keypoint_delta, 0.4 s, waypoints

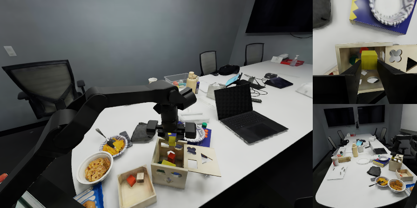R 54 388 345, 12 98 14, 97 -8 -23, 24. Camera 567, -1 52 85, 100 3 0

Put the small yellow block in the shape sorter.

R508567506496501484476505492
